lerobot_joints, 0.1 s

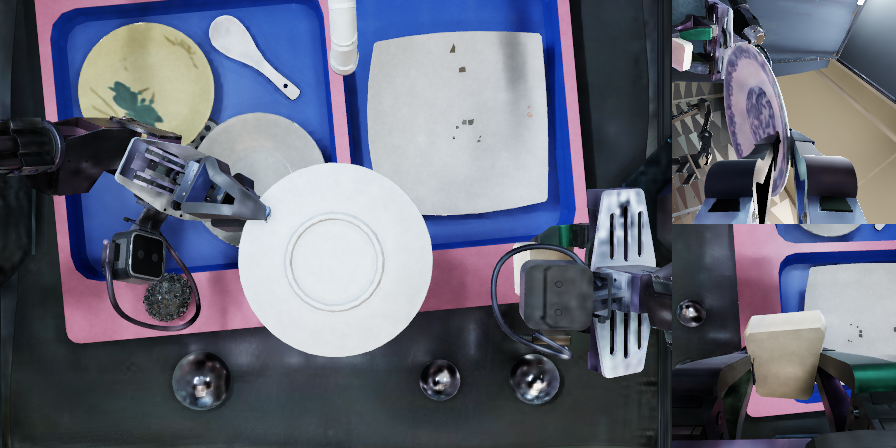R joints 18 -32 32 -12 68 18, -47 -197 227, 6 40 -91, 100 2 8, 34. L joints 18 15 50 -145 105 -107, 1 58 280, -36 -73 59, 26 53 81, 5. Camera -2 0 859, -1 -1 -100, 0 -100 1
{"right_j1.pos": 17.5, "right_j2.pos": -31.8, "right_j3.pos": 31.5, "right_j4.pos": -11.6, "right_j5.pos": 67.8, "right_j6.pos": 18.1, "right_grip.pos": 54, "left_j1.pos": 17.6, "left_j2.pos": 15.0, "left_j3.pos": 49.7, "left_j4.pos": -144.5, "left_j5.pos": 104.7, "left_j6.pos": -107.5, "left_grip.pos": 7}

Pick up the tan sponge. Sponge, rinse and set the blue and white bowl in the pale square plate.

{"right_j1.pos": 16.2, "right_j2.pos": -29.4, "right_j3.pos": 34.4, "right_j4.pos": -8.1, "right_j5.pos": 69.9, "right_j6.pos": 14.0, "right_grip.pos": 0, "left_j1.pos": 17.6, "left_j2.pos": 15.0, "left_j3.pos": 49.7, "left_j4.pos": -144.5, "left_j5.pos": 104.7, "left_j6.pos": -107.5, "left_grip.pos": 0}
